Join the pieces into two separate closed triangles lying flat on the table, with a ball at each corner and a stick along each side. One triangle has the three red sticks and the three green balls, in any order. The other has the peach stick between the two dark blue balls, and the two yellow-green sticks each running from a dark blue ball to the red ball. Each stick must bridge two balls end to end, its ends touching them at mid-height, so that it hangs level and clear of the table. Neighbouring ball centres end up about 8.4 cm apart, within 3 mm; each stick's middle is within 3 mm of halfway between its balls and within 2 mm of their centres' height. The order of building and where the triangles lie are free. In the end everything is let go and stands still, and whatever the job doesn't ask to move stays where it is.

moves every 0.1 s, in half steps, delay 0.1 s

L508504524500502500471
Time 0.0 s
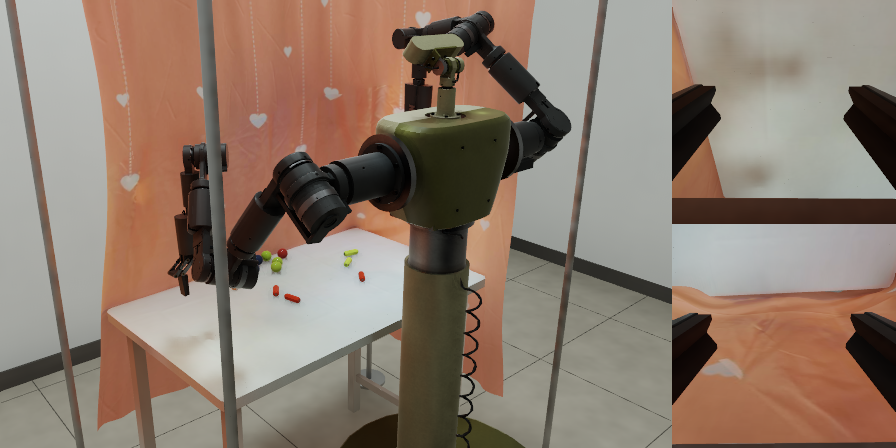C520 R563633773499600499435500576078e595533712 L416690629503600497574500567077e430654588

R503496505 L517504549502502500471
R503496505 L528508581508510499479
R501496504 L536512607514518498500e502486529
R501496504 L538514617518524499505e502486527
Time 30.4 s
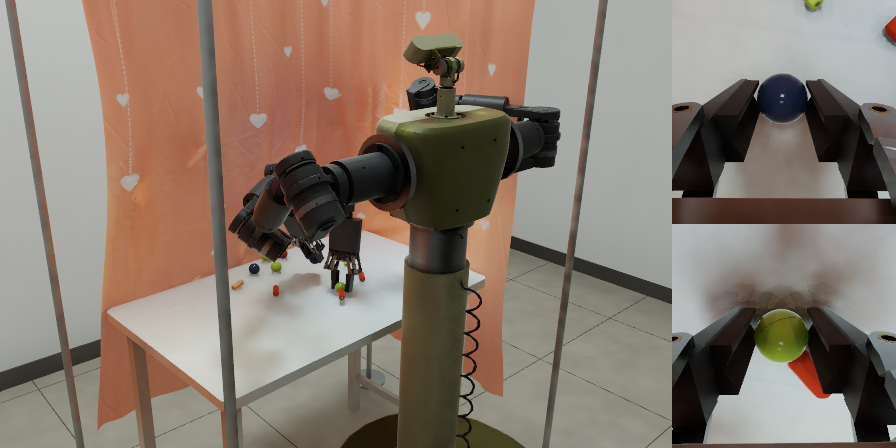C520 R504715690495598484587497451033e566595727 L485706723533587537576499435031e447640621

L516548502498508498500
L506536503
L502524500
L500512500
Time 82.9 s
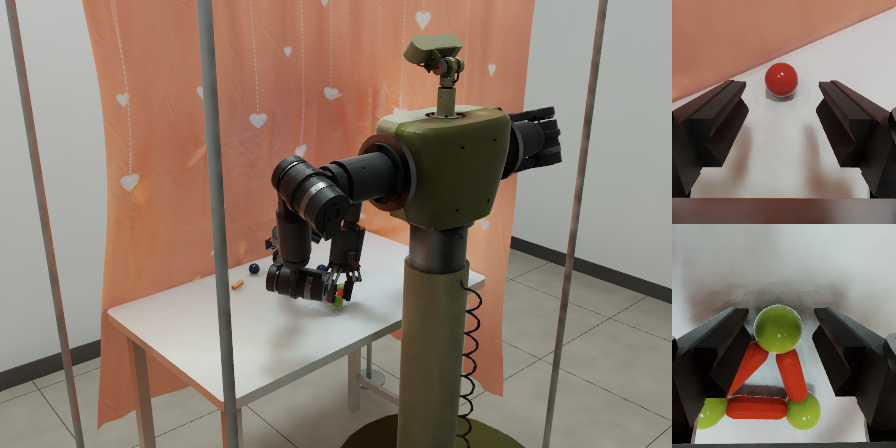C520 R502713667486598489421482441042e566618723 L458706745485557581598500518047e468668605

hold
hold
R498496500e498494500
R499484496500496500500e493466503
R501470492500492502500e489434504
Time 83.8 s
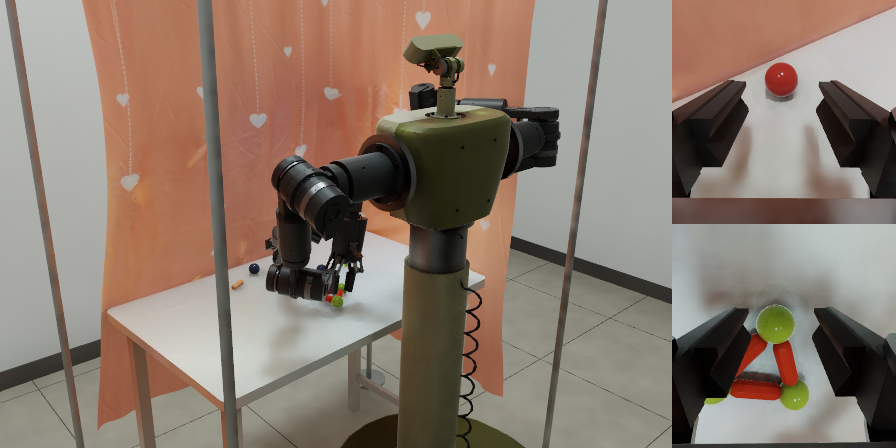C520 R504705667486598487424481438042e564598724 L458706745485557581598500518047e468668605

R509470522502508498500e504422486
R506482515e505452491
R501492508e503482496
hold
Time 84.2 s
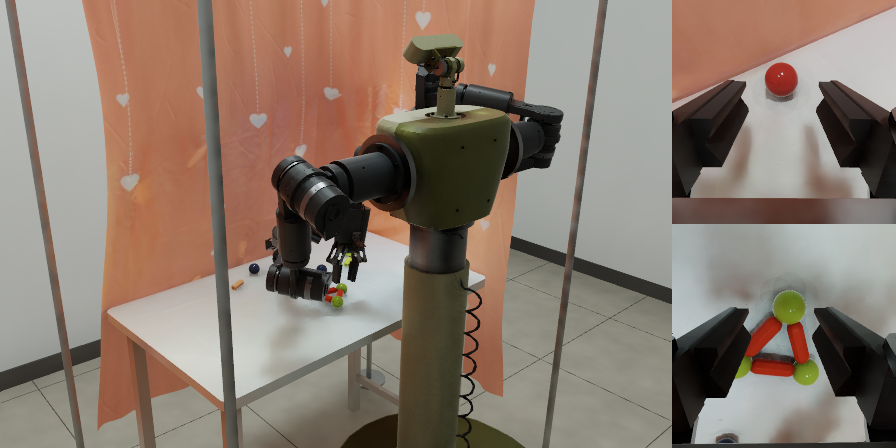C520 R505700671486598489421482441042e565583722 L458706745485557581598500518047e468668605

hold
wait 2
R503502505500496500500e500494498
R510506524502490498500e504478499
R513508547502482498500e509462497
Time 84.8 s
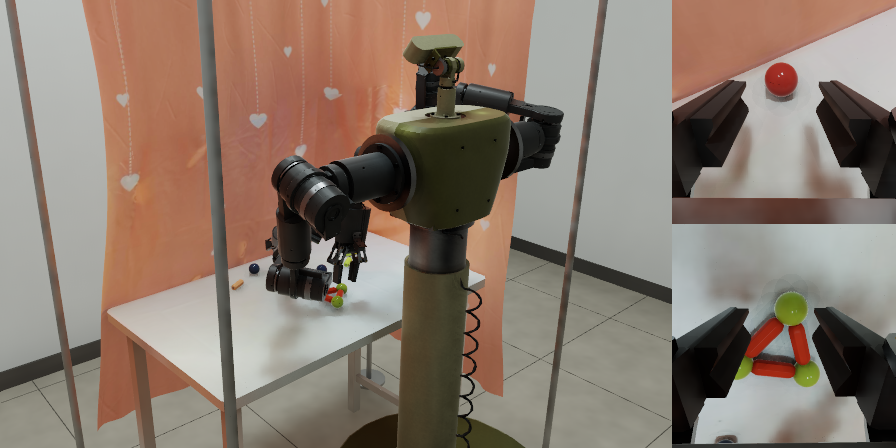C520 R506700672487598489423483438042e565581722 L458706745485557581598500518047e468668605

R511504562502480500500e513450496
R505498574504484503500e515448494
R498492566505488505500e513456494
R495492546503494505500e509472495
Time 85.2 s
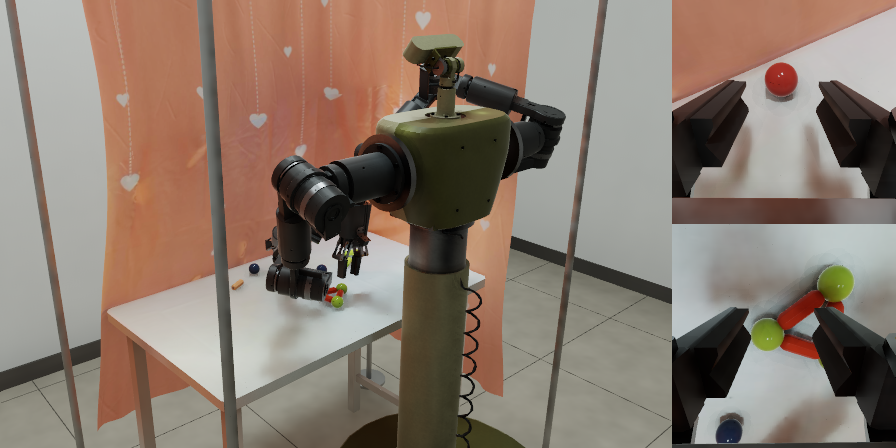C520 R508701685488599489433484428042e568572721 L458706745485557581598500518047e468668605

R497496518e504488499
R499498504
hold
hold
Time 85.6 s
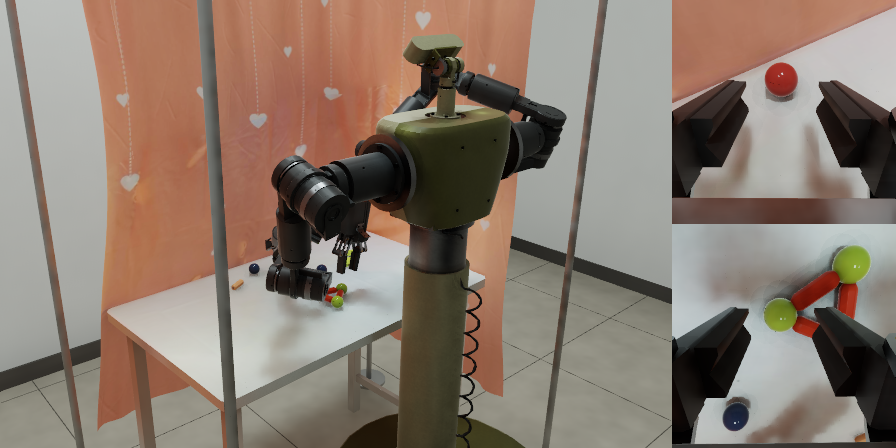C520 R508700689486599490435483426042e569569721 L458706745485557581598500518047e468668605

hold
R500502502e500500500
R502502510502494500500e500498498
R507504519502486500500e502494500
R508506528502484500500e502494500
R507506535504482501500e502494500
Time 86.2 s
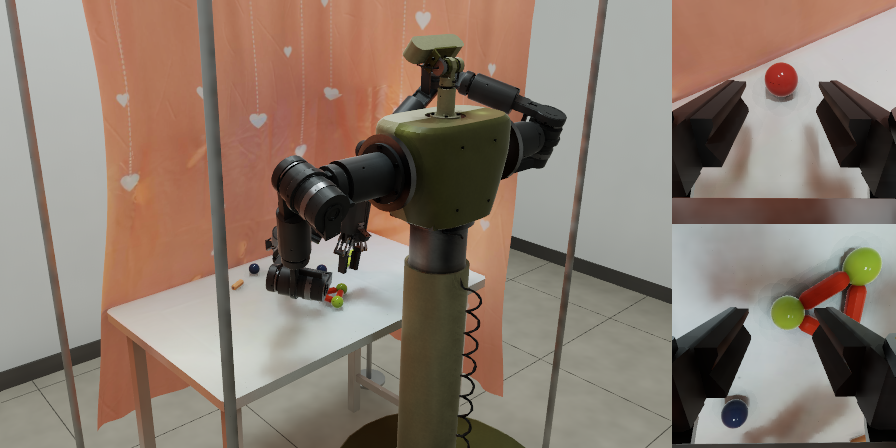C520 R509701692487599490440484421042e569568721 L458706745485557581598500518047e468668605

R508504540504478501500e504492501
R507502544504476501500e504490499
R505502547504474501500e504490499
R503500549506476503500e504490499
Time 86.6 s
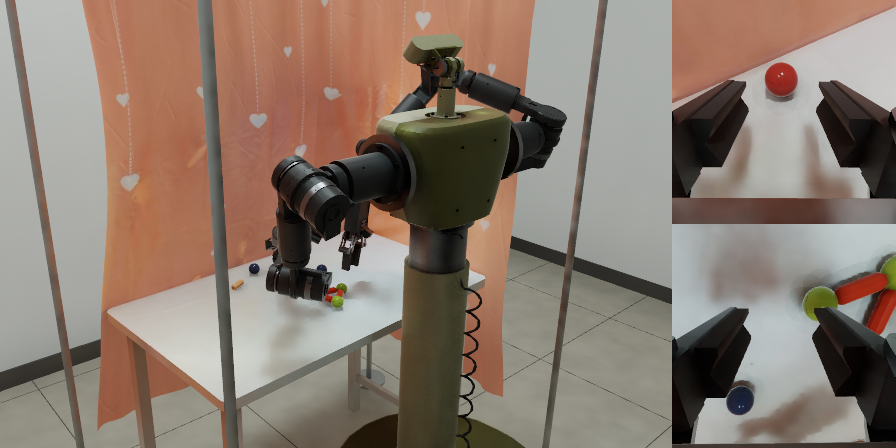C520 R510702701488599490456486411042e570566721 L458706745485557581598500518047e468668605

R501498545505476505500e506488501
R501496543503478505500e504490501
R500496540503482505500e504490499
R497496534506484503500e502494498
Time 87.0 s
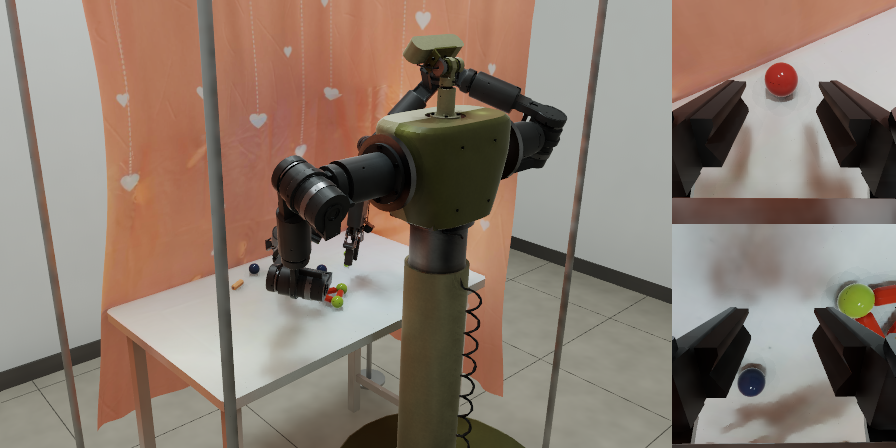C520 R511701710487599491474488404042e571564720 L458706745485557581598500518047e468668605

R498496526504488503500e502496500
R498496516502494502500e502496500
R499498506e500498500
hold
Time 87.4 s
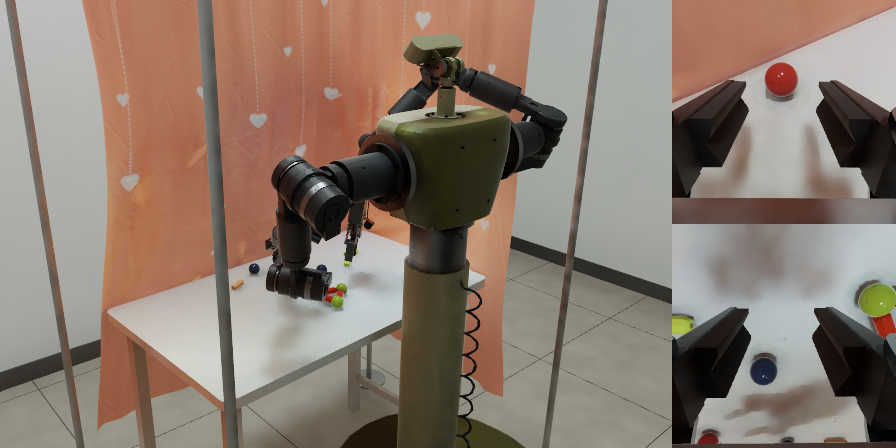C520 R510701715486599493482490402042e571563720 L458706745485557581598500518047e468668605

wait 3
R502502502e500502502
R502504510500498500500e499502504
R507506519500494498500e499504504
R510508528502494498500e499506504
R513510534503492496500e497506506
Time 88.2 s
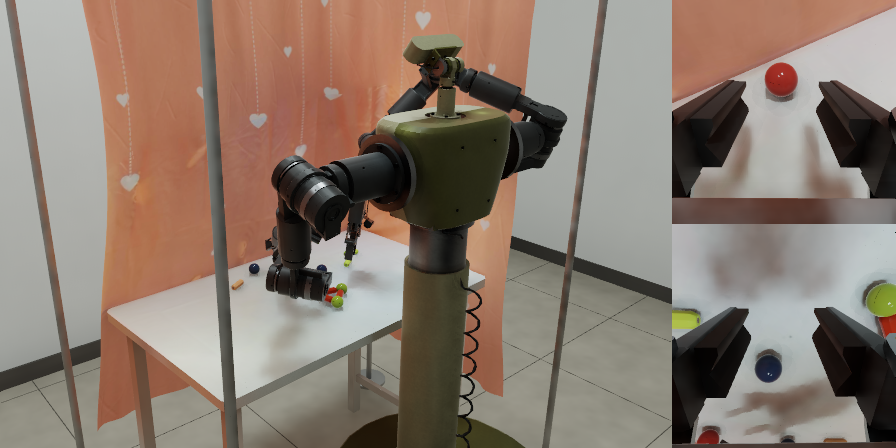C520 R511701718486599493485491402042e571563721 L458706745485557581598500518047e468668605

R516512543503490496500e497510506
R515514547502488498500e497510508
R516514551503486496500e497512508
R516512551503486496500e497512508
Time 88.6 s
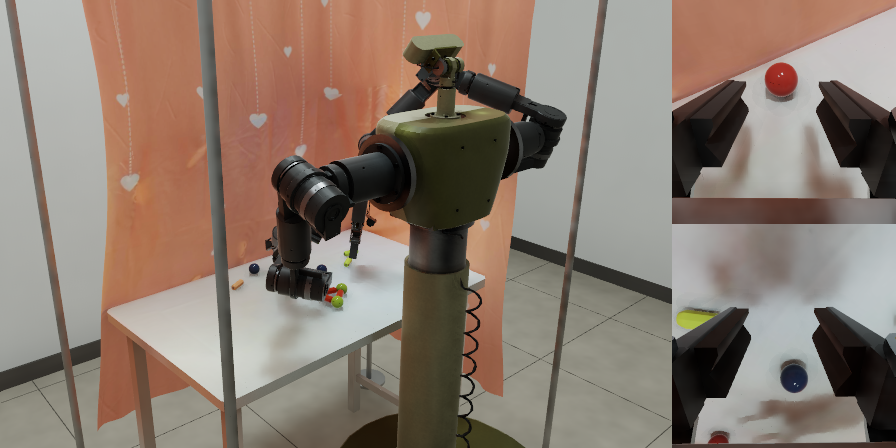C520 R513704728488599494494493400042e571565722 L458706745485557581598500518047e468668605

R518512553504484499500e497512508
R514510555502482500500e497512508
R511508556502480500500e495514507
R508508552504480501500e497514508
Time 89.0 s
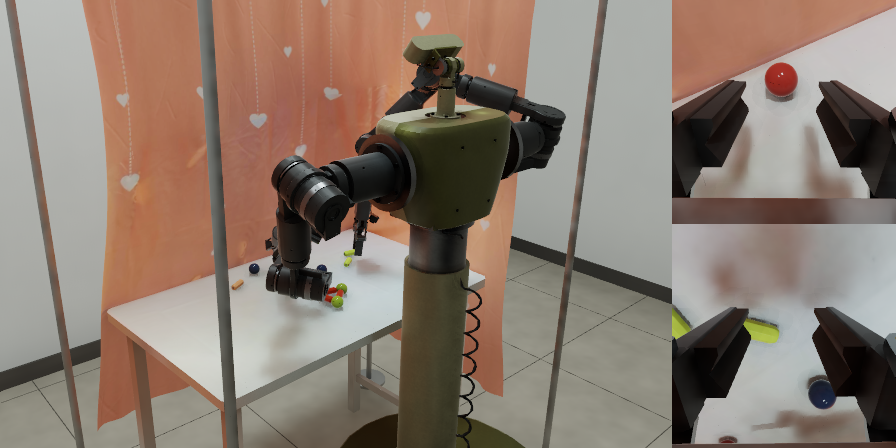C520 R516706740490599495508496400042e570568724 L458706745485557581598500518047e468668605

R506506550504478501500e497514508
R503502547504478503500e495514505
R499502544503478505500e495512505
R498500542503476505500e495514505
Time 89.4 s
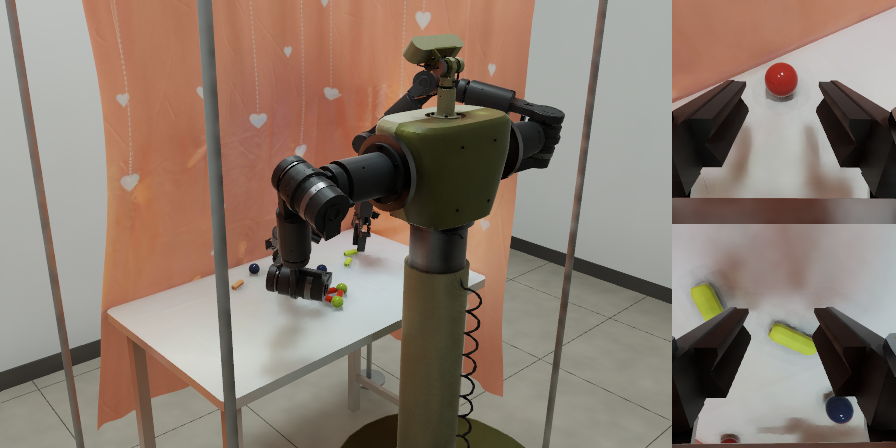C520 R517707751489599496526499403042e569571725 L458706745485557581598500518047e468668605

R494498538503476505500e497514506
R493498533503478505500e497514506
R491498529503480505500e497512504
R492496527503482505500e497510504
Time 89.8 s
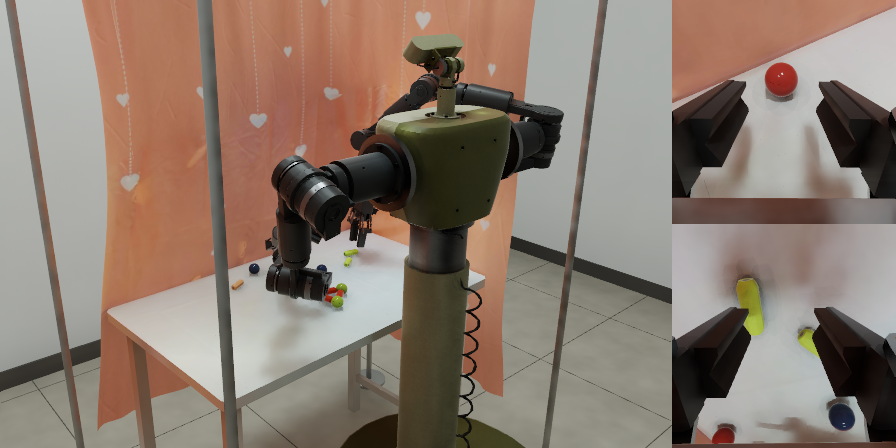C520 R516706759486599496543503410042e568574726 L458706745485557581598500518047e468668605

R491496521503484505500e498508502
R491498517504488503500e498508502
R494498511502492502500e498506502
R497500506e500504502
